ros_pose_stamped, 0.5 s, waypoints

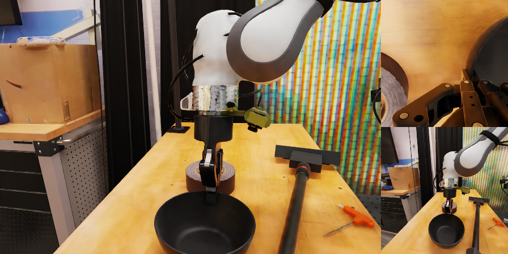R 512 128 60, -1 21 -98, 0 98 21, 6. Camera 431 545 335, 26 -92 -29, -96 -26 -4
pose: {position: {x: 0.5122, y: 0.1282, z: 0.0604}, orientation: {x: 0.001, y: -0.995, z: -0.104, w: 0.004}}
gripper: {position: 0.0056}

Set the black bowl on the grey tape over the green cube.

pose: {position: {x: 0.5184, y: 0.0677, z: 0.1204}, orientation: {x: 0.001, y: -0.995, z: -0.103, w: 0.003}}
gripper: {position: 0.0001}
